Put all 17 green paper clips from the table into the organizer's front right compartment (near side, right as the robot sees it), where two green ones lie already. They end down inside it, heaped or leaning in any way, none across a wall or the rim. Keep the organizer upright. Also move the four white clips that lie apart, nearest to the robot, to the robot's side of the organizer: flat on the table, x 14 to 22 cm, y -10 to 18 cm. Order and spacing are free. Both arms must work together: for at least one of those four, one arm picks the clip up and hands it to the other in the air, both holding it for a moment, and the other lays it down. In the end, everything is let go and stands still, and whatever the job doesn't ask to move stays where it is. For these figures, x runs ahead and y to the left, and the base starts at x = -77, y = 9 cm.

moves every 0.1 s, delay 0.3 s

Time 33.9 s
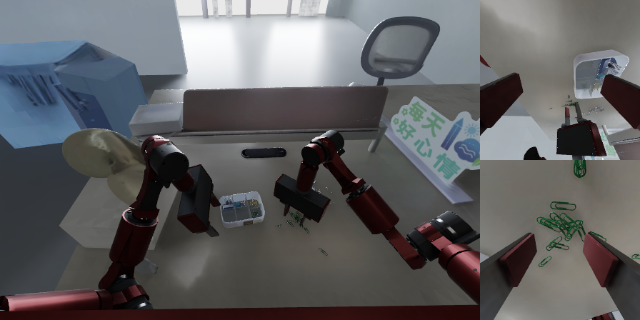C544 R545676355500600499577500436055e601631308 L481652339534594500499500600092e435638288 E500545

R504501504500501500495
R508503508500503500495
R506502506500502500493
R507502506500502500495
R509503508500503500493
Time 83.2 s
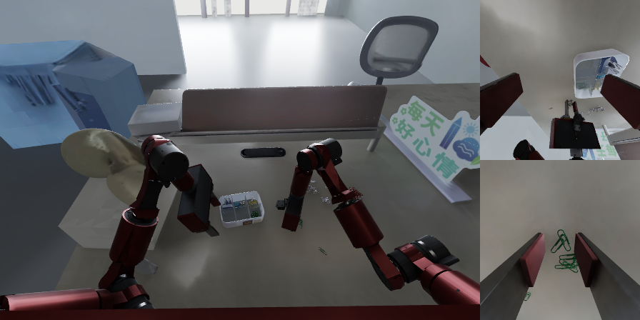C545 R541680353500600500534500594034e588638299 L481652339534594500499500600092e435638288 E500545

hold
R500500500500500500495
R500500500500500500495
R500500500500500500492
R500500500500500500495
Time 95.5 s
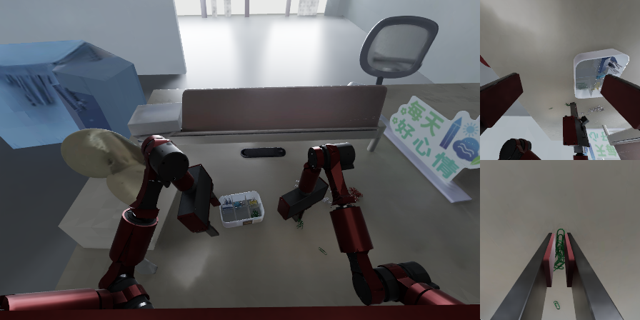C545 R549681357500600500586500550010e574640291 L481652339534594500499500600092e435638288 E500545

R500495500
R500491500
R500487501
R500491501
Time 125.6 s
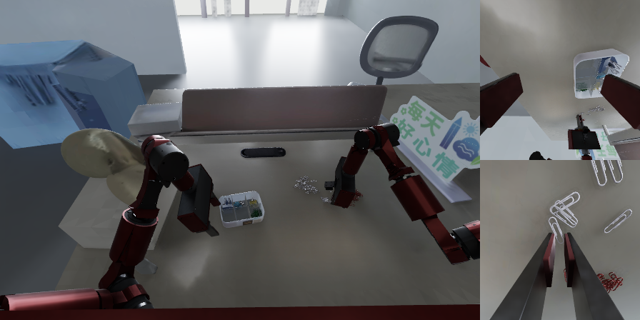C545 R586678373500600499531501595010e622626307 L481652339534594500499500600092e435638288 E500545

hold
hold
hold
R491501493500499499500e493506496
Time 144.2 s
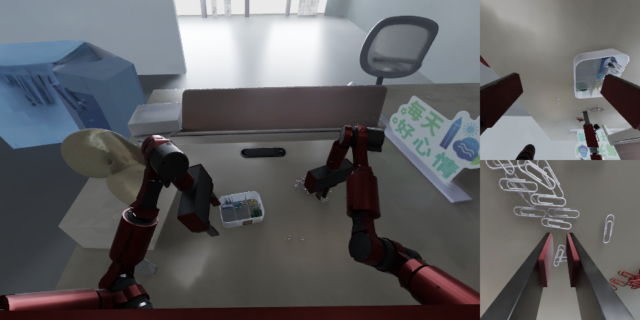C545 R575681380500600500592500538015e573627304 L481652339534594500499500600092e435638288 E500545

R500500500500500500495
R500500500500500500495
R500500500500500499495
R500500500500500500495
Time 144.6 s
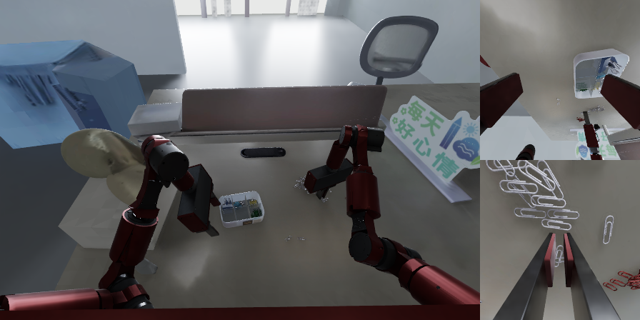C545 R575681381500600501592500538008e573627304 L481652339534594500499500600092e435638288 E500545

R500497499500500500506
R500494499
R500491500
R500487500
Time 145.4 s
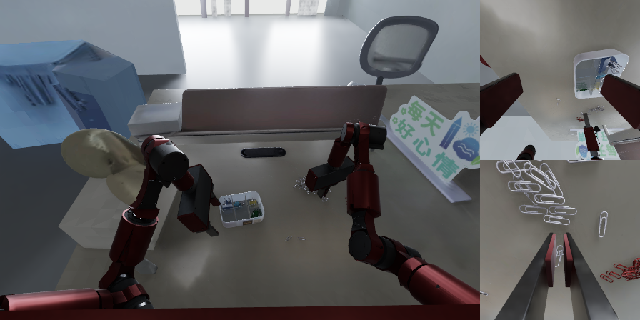C545 R576678380500600500593500538008e573626305 L481652339534594500499500600092e435638288 E500545

hold
R490500494e496503496
R464504477499501499500e485513482
R432506455499502498500e472522465
R410504436e465526452
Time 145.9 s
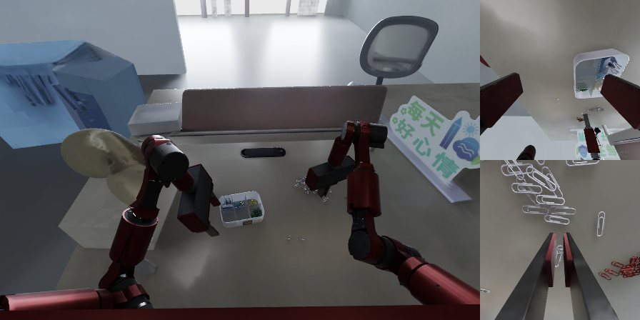C545 R575677380500600500593500538008e571627303 L481652339534594500499500600092e435638288 E500545

R405501426500498501500e466524448
R418497430500497502500e472517454
R448496452500498502500e482509470
R480498481e493503488
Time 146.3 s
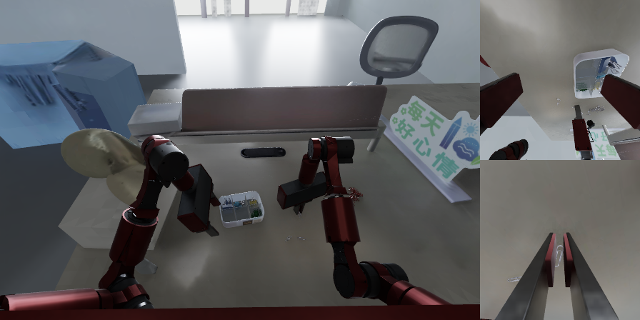C545 R540678354502600500593499536008e560635288 L481652339534594500499500600092e435638288 E500545

R497500496
R500500500
hold
hold
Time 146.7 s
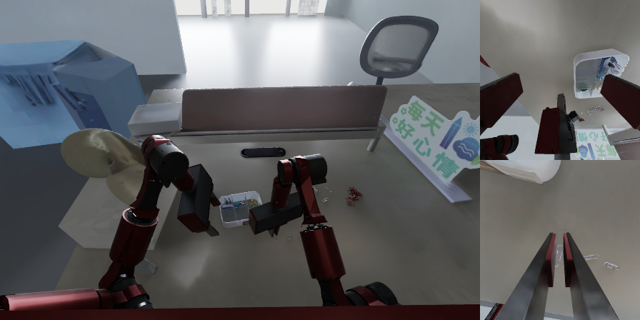C545 R526677341500600500592500538008e554639278 L481652339534594500499500600092e435638288 E500545

R500503499
R500506500
R500506500
R500506500
R500503500
R500502500
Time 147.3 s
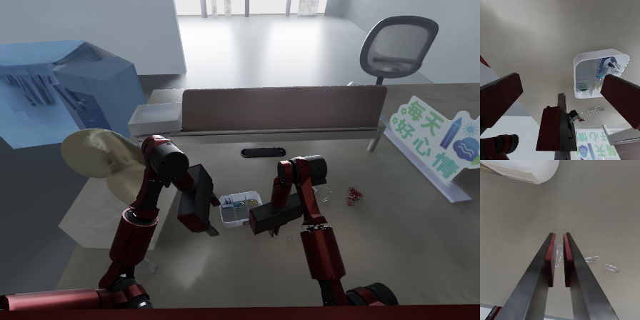C545 R526678342500600500593500538008e554640278 L481652339534594500499500600092e435638288 E500545

R500504500
R500503500
hold
R500499500500500500514
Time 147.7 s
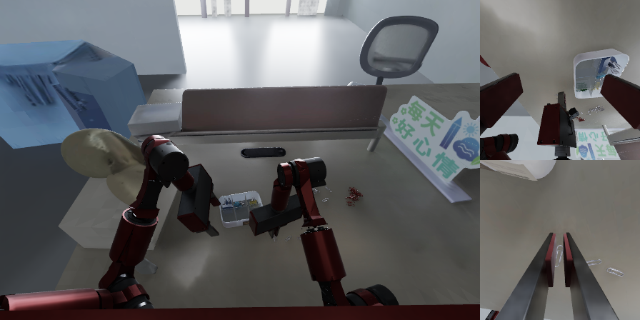C545 R526680342500600500593500538008e555640277 L481652339534594500499500600092e435638288 E500545

R500499500500500500508
hold
hold
hold
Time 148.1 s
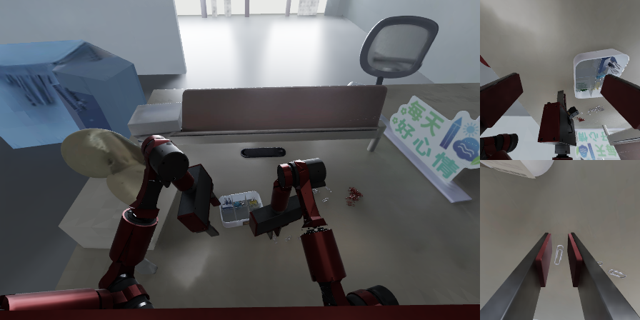C545 R526681342500600500593500538017e555640277 L481652339534594500499500600092e435638288 E500545

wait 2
R500496500
R500492500
R500490501
R500488501
R500492500
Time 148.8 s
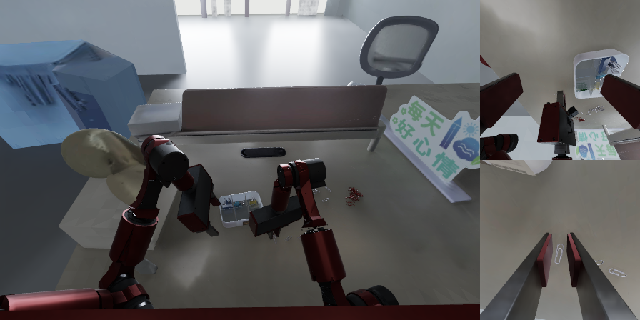C545 R527680341500600499593500538016e555640277 L481652339534594500499500600092e435638288 E500545

R500498500
hold
hold
R502499502500502500500e500499502
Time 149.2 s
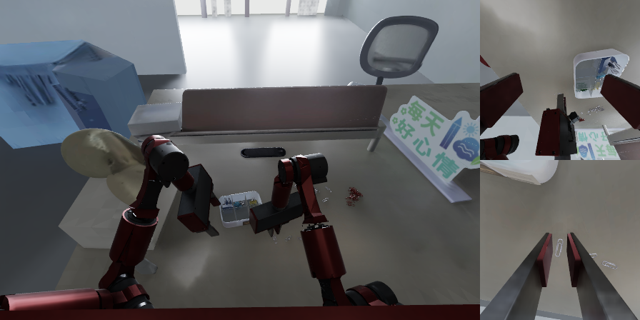C545 R526677342500600500593500538016e554639278 L481652339534594500499500600092e435638288 E500545

R509499509500508500500e501497505
R518499518501516500500e502495509
R526497525501524500500e504494513
R533497529501529500500e505492516
R539497531501533500500e506490518
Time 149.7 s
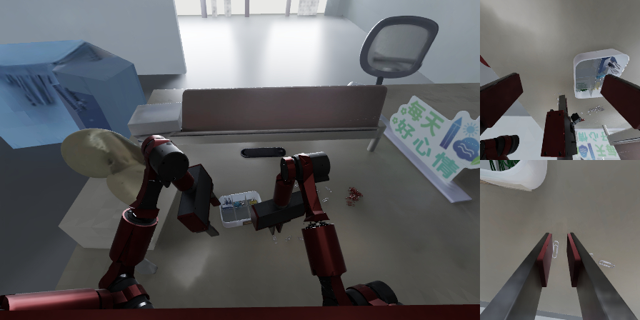C545 R529677344500600500596500529016e555638280 L481652339534594500499500600092e435638288 E500545

R543497531500536500500e507489520
R544497530500537500500e507488521
R544498527501536500500e507488519
R542498523500534500500e508488518
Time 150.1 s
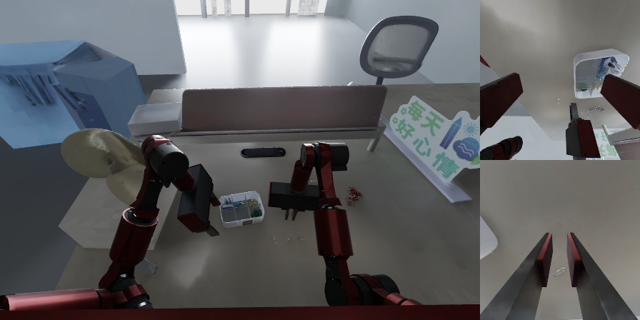C545 R544676357500600501598500482016e557635286 L481652339534594500499500600092e435638288 E500545

R539499519499532501500e508488518
R534499516500528501500e507489515
R527499512500523500500e506491512
R519500508499517500500e505493509
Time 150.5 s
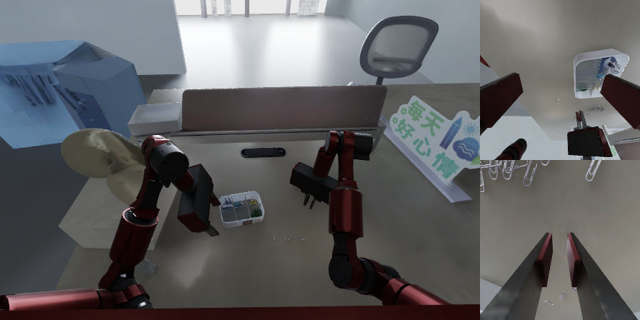C545 R565675369500600500570500428016e560630295 L481652339534594500499500600092e435638288 E500545

R511500504499509501500e503495506
R504499501e501498501
hold
hold
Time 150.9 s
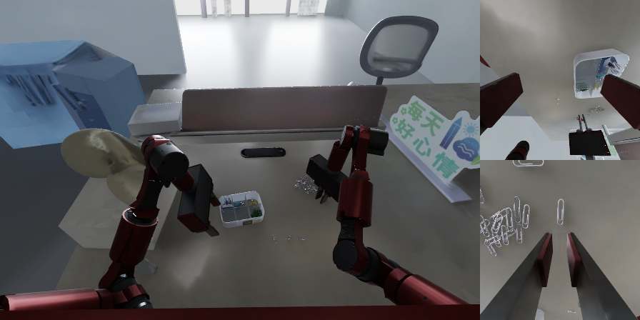C545 R573675373500600499549500413016e562627300 L481652339534594500499500600092e435638288 E500545

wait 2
R505502503
R510504506
R508503504
R508503504
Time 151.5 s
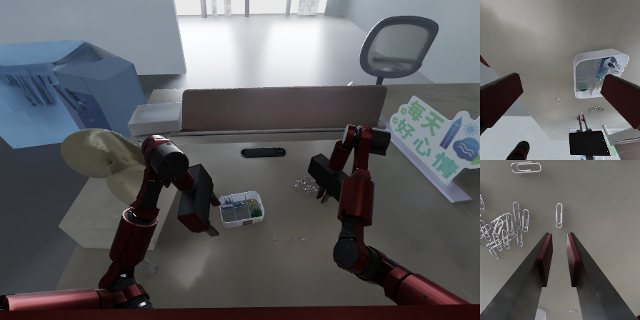C545 R574676373500600499548500412016e563626300 L481652339534594500499500600092e435638288 E500545

R510504506
R508503504
R508503504
R508504505
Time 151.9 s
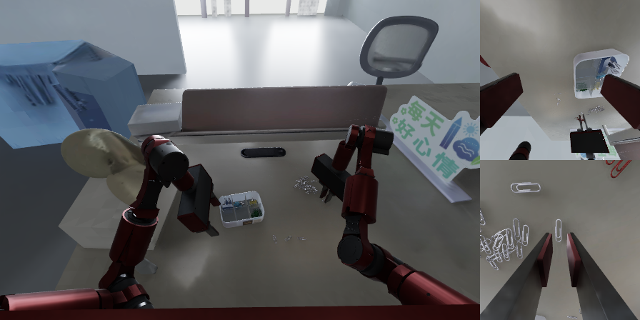C545 R578677375500600499548499412016e565626302 L481652339534594500499500600092e435638288 E500545

R509503505
R505505503
R502507501
R501504500
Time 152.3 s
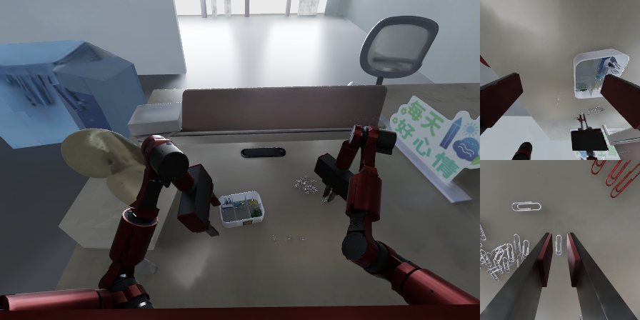C545 R582679377500600499548499412016e568626303 L481652339534594500499500600092e435638288 E500545

R500503500
R500504500
R500502500
hold
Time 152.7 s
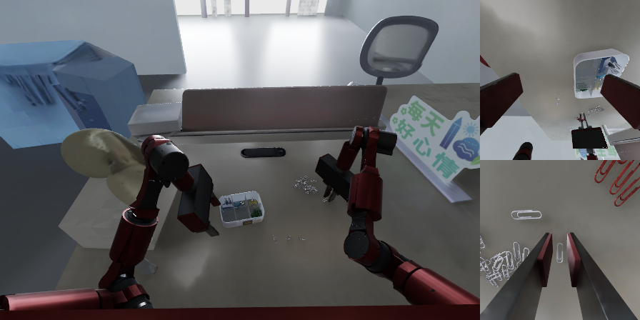C545 R583681378500600500548500412016e569626304 L481652339534594500499500600092e435638288 E500545

R500500500500500500495
R500500500500500500495
R500500499500500500494
R500500499500500500495
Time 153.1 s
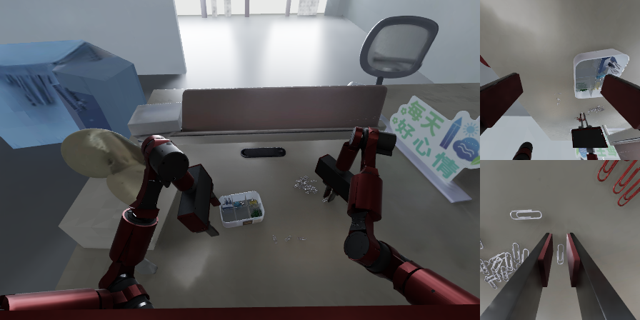C545 R582681378500600500548500412013e569626303 L481652339534594500499500600092e435638288 E500545

R500500500500500500495
R500500500500500500495
R500500500500500500495
R500500500500500500495
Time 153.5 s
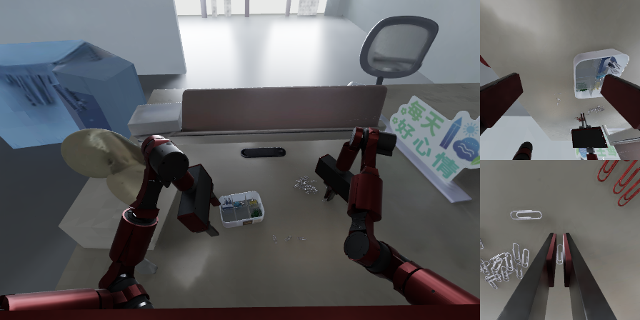C545 R583681378500600500548500412006e569626303 L481652339534594500499500600092e435638288 E500545

R500500500500500500495
R500498500500500500506
R500497500
R499493500
R500488500
R500486500
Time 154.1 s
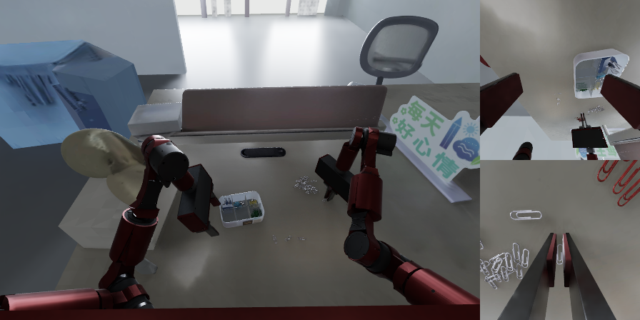C545 R583681378500600500548500412007e569626304 L481652339534594500499500600092e435638288 E500545

R500486500
R500490500
R499496500
hold
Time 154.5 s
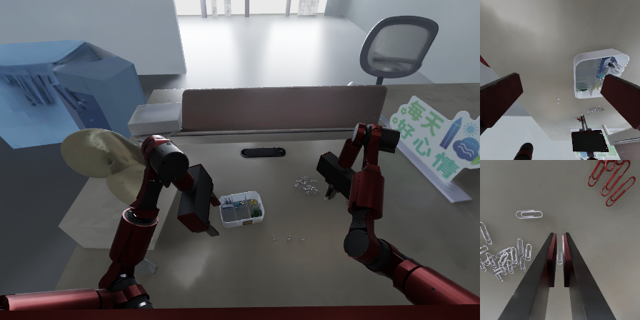C545 R583676378499600499548500412006e569625304 L481652339534594500499500600092e435638288 E500545

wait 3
R497500498500501500500e498502497
R485503493501504502500e494506491
R470505487501508504500e489511484
R456507479500511505500e484515477
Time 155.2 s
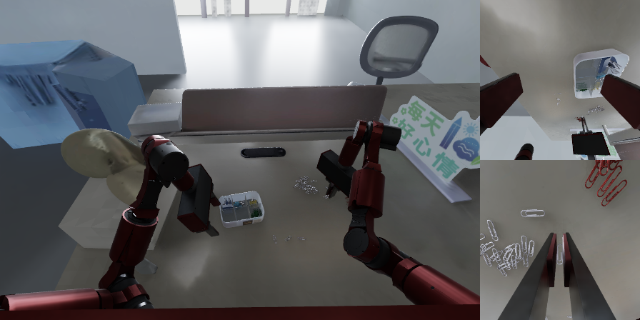C545 R582675378499600500547500412007e568626303 L481652339534594500499500600092e435638288 E500545

R446506472500512507500e480517471
R438504466500513509500e478518466
R433501461499514510500e477517463
R431497457497513511500e478514462
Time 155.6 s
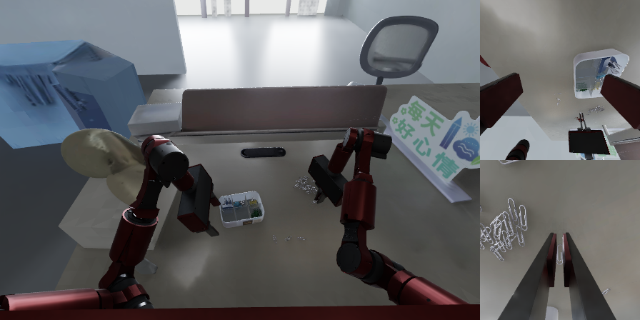C545 R568677371493600501534503406007e563630297 L481652339534594500499500600092e435638288 E500545

R434493455497511511500e479511463
R441491457497509511500e481509465
R450490461496508509500e484506471
R463490470496506507500e489503478
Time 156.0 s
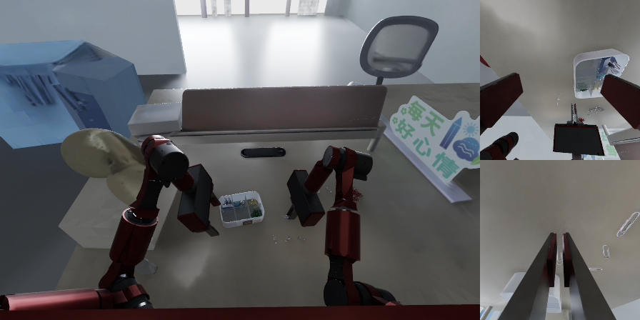C545 R539676354478598502512505401007e554636282 L481652339534594500499500600092e435638288 E500545

R479493482498502504500e493501488
R493497493e497500495
R498499499
hold
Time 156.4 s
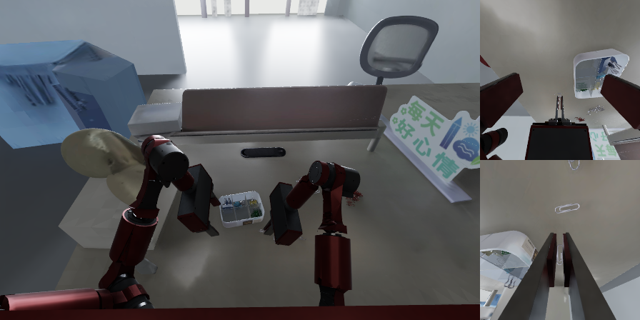C545 R520672339466594500501500400007e548639270 L481652339534594500499500600092e435638288 E500545

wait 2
L508504500e501500499
L528515501e502500498
L548526500e503500498
L555534496e504501497
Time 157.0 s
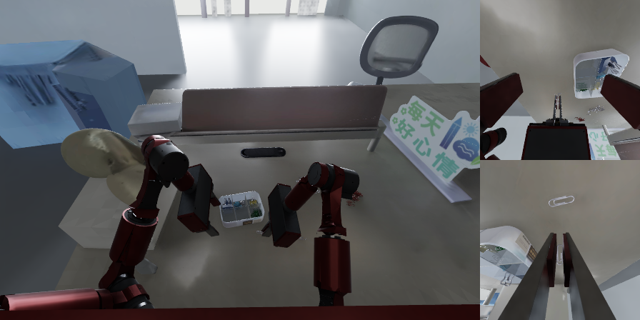C545 R519672338466594500501500400007e548639269 L482652339534594501499500600092e435638288 E500545

L549534492e504501496
L531523493e503501497
L512509497e501500499
L502501499
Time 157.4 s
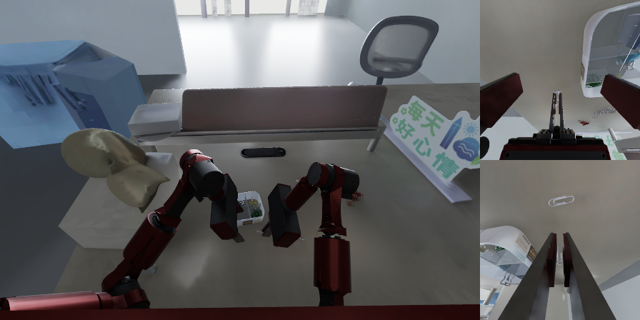C545 R519672338466594500501500400007e548639269 L504666339534594501499500600092e437638287 E500545

hold
hold
hold
L502502500500500500478
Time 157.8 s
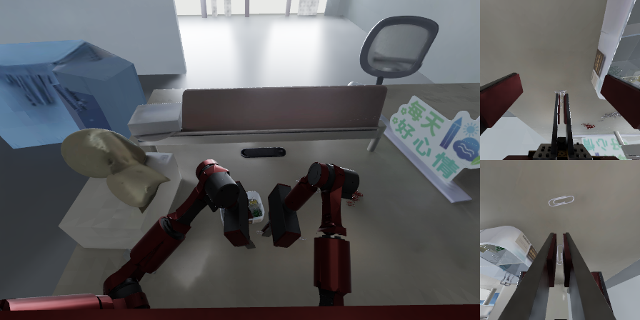C545 R519672338466594500501500400007e548639269 L507668337534594500499500600092e437638287 E500545

L503503501500500500478
L504503500500500500494
L503501500e511500491
L503501500500500500477e513499490
L504501500500500500477
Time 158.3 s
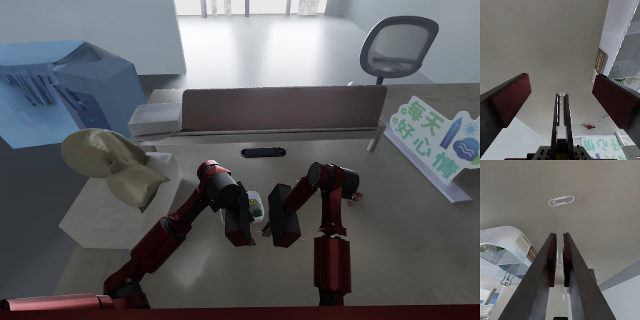C545 R519672338466594500501500400007e548639269 L508669338534594500499500600072e438638286 E500545

L503502500500500500493
L502502500
L502501501
L502500501e508499495
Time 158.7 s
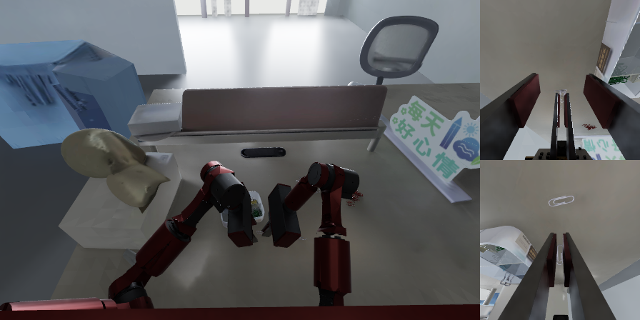C545 R519672338466594500501500400007e548639269 L510670338534594501499500600050e441638284 E500545

L502500500500500500481e509499493
L503501499500500500481
L502502500500500500495
L502502500
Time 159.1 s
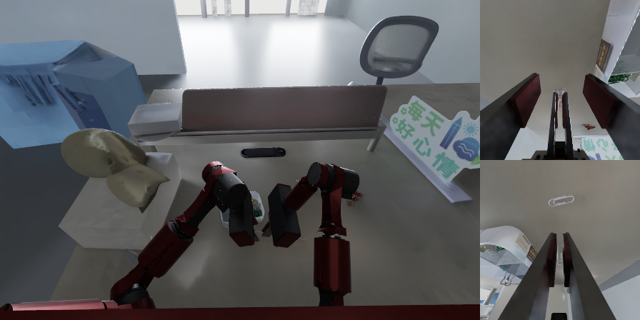C545 R519672338466594500501500400007e548639269 L511670338534594501499499600043e443638283 E500545

L502501500
L502501500500500500488
L502502500500500500488
L501502500
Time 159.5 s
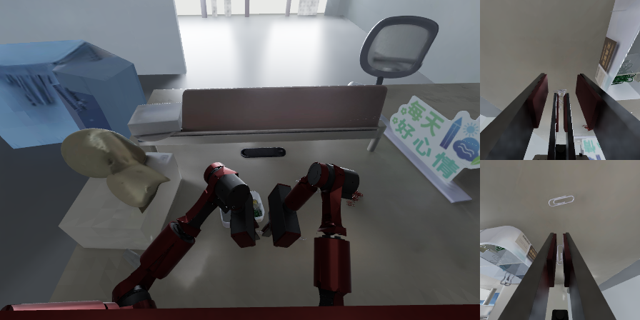C545 R519672338466594500501500400007e548639269 L512671338534594501499500600032e444638282 E500545

L501501500
L501500500500500500495e505499496
L500500500500500500495e505499496
hold
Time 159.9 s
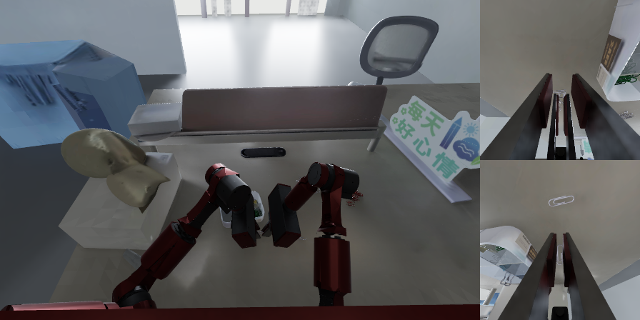C545 R519672338466594500501500400007e548639269 L512672338534594501499500600022e444638282 E500545

hold
hold
L500499500500500500489
L500499500500500500489
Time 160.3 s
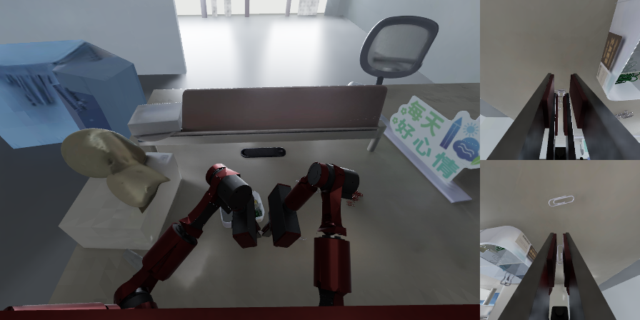C545 R519672338466594500501500400007e548639269 L513672338534594501499499600018e445637281 E500545

hold
hold
hold
L500500500500500500507
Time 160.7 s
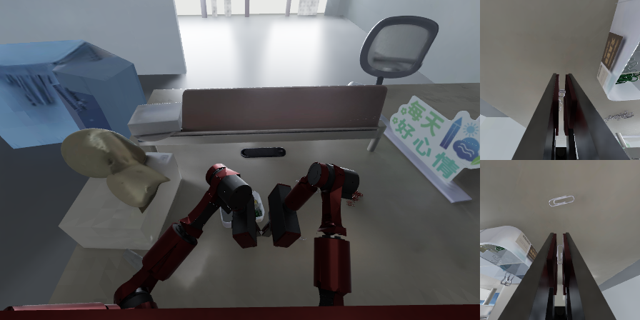C545 R519672338466594500501500400007e548639269 L513672338534594501499500600007e445637281 E500545

hold
hold
hold
R501500500500500500514
R501500500500500500512
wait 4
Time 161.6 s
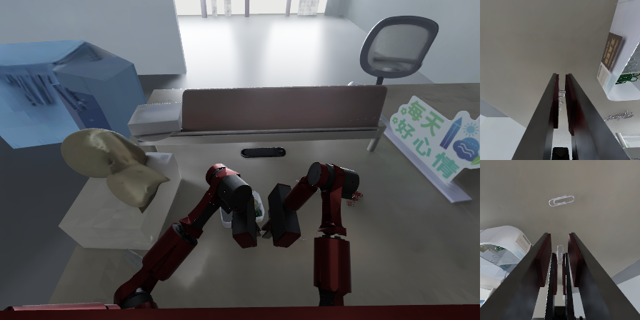C545 R519672338466594500501500400019e548639269 L513672338534594501499500600007e445637281 E500545

R505496500
R510493500
R507496500
R506495500500500500511 L500505500500500501500
R510493500500500500511 L500510499500500503500
R509494500 L500509499500500503500
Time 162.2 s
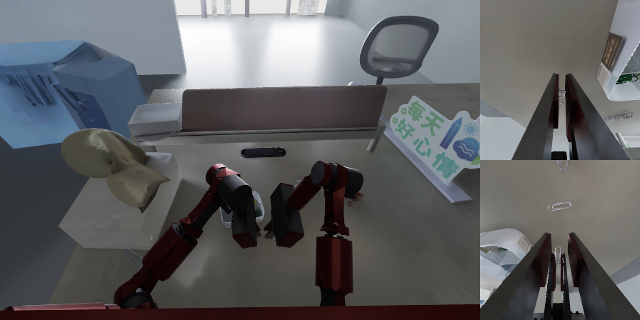C545 R521671337466594499501500400019e549639270 L513672338534594501499500600007e445637281 E500545

R506494500500500500510 L500510500500500503500
R505492500500500501510 L500512500500500504500
R504494501 L500508499
R504494501 L501504500
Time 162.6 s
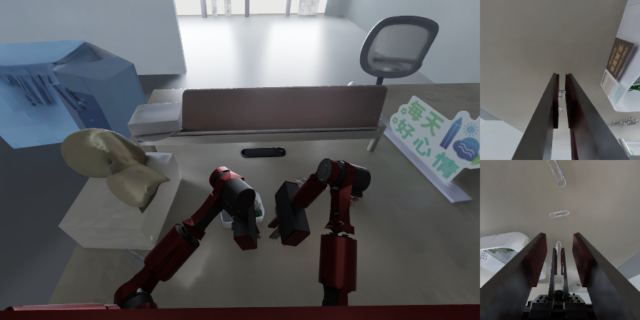C545 R525668337466594499501499400037e550639271 L512677338530595500499500600007e445637281 E500545

R505492500 L501504500
R506491500 L500502500
R506491500
R506491500 L500500500500500500514e505499497
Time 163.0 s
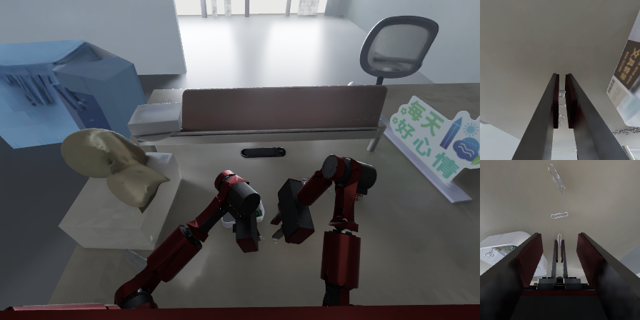C545 R527665337465594499501499400039e551639273 L513679338528596500499500600007e446637281 E500545

R506491501 L500500500500500500510e505499496
R503495501 L499495500500500500523
L497491500500500500523
L497491500
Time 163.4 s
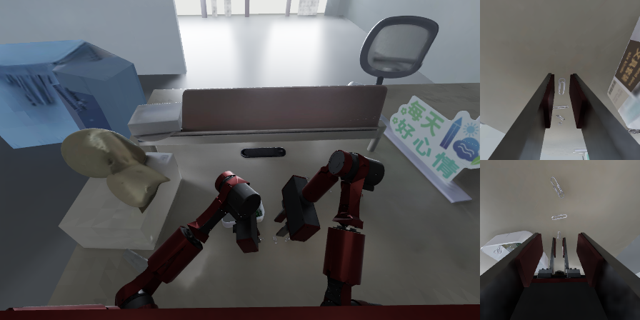C545 R529662337465594499501499400039e551638275 L512680338528596501499499600018e446637281 E500545

L497492500
L498493500
L498494500
L498495500
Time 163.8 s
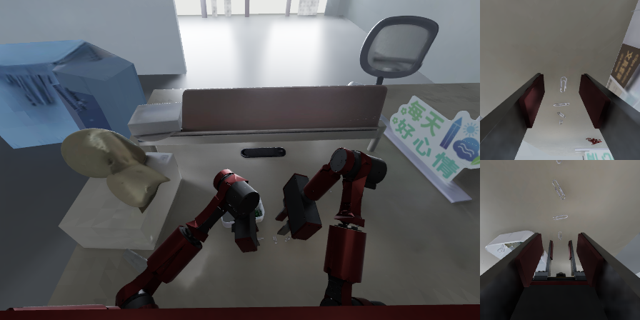C545 R530661338465594499501500400039e552638276 L511677337527596500499500600041e446637281 E500545

L499495500
L499495500
L498495501
L498496500
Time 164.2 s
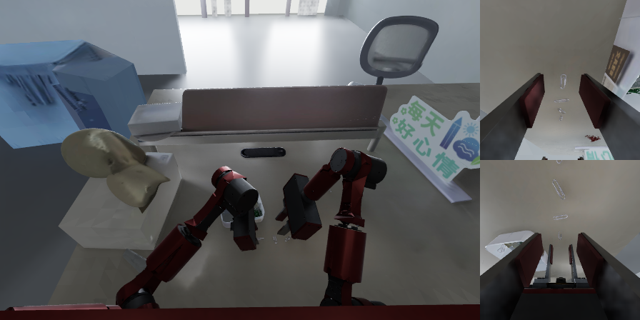C545 R530661338465594499501500400039e552638276 L511675337527596500499500600041e446637281 E500545

L499496500
L499496500
L499497500
L499497500
